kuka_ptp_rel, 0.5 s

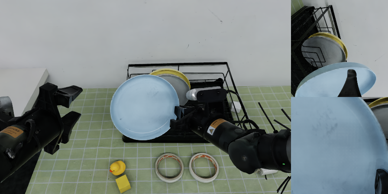R joints 39 98 -40 15 -30 8, 370 -41 225, 77 48 -42, 37 -87 -32, 4. L joints -17 54 -31 -32 3 -54, 303 194 345, 87 -32 -36, 30 -24 92, 56. Camera 23 31 669, 67 3 -74, -1 -100 -5

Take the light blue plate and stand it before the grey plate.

R: PTP_REL {A1 1.89, A2 11.53, A3 -9.29, A4 9.68, A5 -15.65, A6 -18.50}
R: GRIP(0.0)
L: PTP_REL {A1 -2.73, A2 9.79, A3 -9.22, A4 -9.67, A5 -0.61, A6 -9.91}
L: GRIP(41.8)
